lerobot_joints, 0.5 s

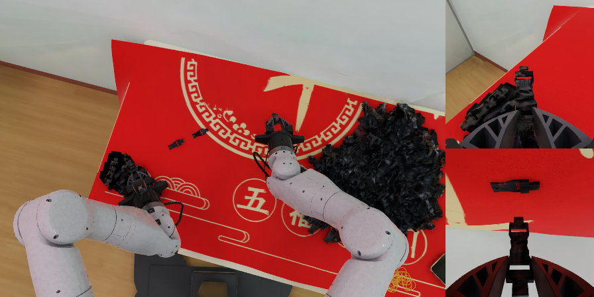R joints 2 -58 -51 -84 -55 20 31, 620 -199 107, 82 1 -57, -1 100 0, 22. L joints -12 -71 61 -118 -134 -58 78, 424 237 118, 69 46 -56, 49 -87 -12, 22. Camera 251 -34 1255, 23 1 -97, 3 -100 0
{"right_j1.pos": 2.1, "right_j2.pos": -58.1, "right_j3.pos": -51.2, "right_j4.pos": -83.6, "right_j5.pos": -54.5, "right_j6.pos": 20.0, "right_j7.pos": 31.5, "right_grip.pos": 27, "left_j1.pos": -12.4, "left_j2.pos": -70.7, "left_j3.pos": 60.7, "left_j4.pos": -117.7, "left_j5.pos": -134.0, "left_j6.pos": -58.0, "left_j7.pos": 78.1, "left_grip.pos": 27}

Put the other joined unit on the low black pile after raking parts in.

{"right_j1.pos": 2.1, "right_j2.pos": -58.1, "right_j3.pos": -51.2, "right_j4.pos": -83.5, "right_j5.pos": -54.5, "right_j6.pos": 20.0, "right_j7.pos": 31.5, "right_grip.pos": 0, "left_j1.pos": 2.3, "left_j2.pos": -60.4, "left_j3.pos": 52.5, "left_j4.pos": -111.9, "left_j5.pos": -116.9, "left_j6.pos": -59.4, "left_j7.pos": 84.0, "left_grip.pos": 0}
